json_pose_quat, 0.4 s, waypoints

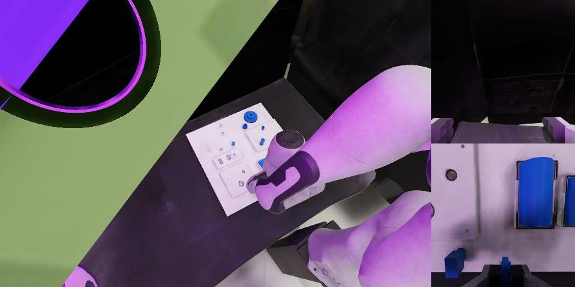R 283 -228 52, -11 2 -99, -13 -99 -1, 8. L 463 259 495, 85 2 -53, 1 -100 -2, 78. Camera 197 71 813, 39 -26 -89, -55 -83 0
{"right": {"position": [0.283, -0.228, 0.052], "rotation": [0.007, -0.996, 0.066, 0.055], "gripper": 0.008}, "left": {"position": [0.463, 0.259, 0.495], "rotation": [0.011, -0.875, 0.002, -0.485], "gripper": 0.078}}

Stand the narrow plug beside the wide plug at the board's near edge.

{"right": {"position": [0.283, -0.228, 0.031], "rotation": [0.001, -0.996, 0.063, 0.063], "gripper": 0.001}, "left": {"rotation": [0.011, -0.874, 0.002, -0.485]}}
